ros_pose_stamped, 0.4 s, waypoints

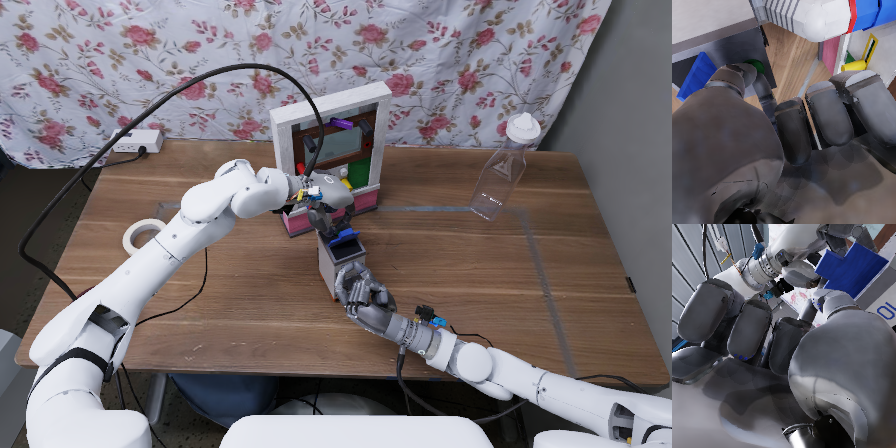R 440 -24 217, 92 24 30, 34 -88 -33, 0, tips -30 -163 225, -30 -167 226, -13 -144 135, 8 -147 132, 29 -154 129. L 536 3 198, 0 -1 -100, 81 -59 1, 0, tips -51 161 219, -53 166 219, -25 147 126, -5 153 128, 13 161 121. Camera -9 17 968, 59 -1 -81, 1 -100 2
right_pose: {position: {x: 0.4402, y: -0.0244, z: 0.2174}, orientation: {x: -0.592, y: 0.030, z: -0.768, w: 0.244}}
right_gripper: {position: 0.0000}
right_thumb: {thumb_x: -0.0300, thumb_y: -0.1631, thumb_z: 0.2252}
right_index: {index_x: -0.0298, index_y: -0.1666, index_z: 0.2263}
right_middle: {middle_x: -0.0127, middle_y: -0.1435, middle_z: 0.1346}
right_ring: {ring_x: 0.0078, ring_y: -0.1470, ring_z: 0.1317}
right_little: {little_x: 0.0286, little_y: -0.1537, little_z: 0.1289}
left_pose: {position: {x: 0.5362, y: 0.0034, z: 0.1980}, orientation: {x: 0.891, y: 0.454, z: 0.001, w: 0.003}}
left_gripper: {position: 0.0000}
left_thumb: {thumb_x: -0.0513, thumb_y: 0.1607, thumb_z: 0.2186}
left_index: {index_x: -0.0531, index_y: 0.1663, index_z: 0.2192}
left_middle: {middle_x: -0.0249, middle_y: 0.1473, middle_z: 0.1260}
left_ring: {ring_x: -0.0051, ring_y: 0.1535, ring_z: 0.1281}
left_little: {little_x: 0.0128, little_y: 0.1608, little_z: 0.1205}

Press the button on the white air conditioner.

right_pose: {position: {x: 0.4401, y: -0.0246, z: 0.2173}, orientation: {x: -0.592, y: 0.032, z: -0.767, w: 0.246}}
right_thumb: {thumb_x: -0.0306, thumb_y: -0.1622, thumb_z: 0.2258}
right_index: {index_x: -0.0299, index_y: -0.1669, index_z: 0.2264}
right_middle: {middle_x: -0.0127, middle_y: -0.1436, middle_z: 0.1345}
left_pose: {position: {x: 0.5365, y: 0.0033, z: 0.1904}, orientation: {x: 0.889, y: 0.457, z: 0.003, w: 0.005}}
left_thumb: {thumb_x: -0.0513, thumb_y: 0.1606, thumb_z: 0.2186}
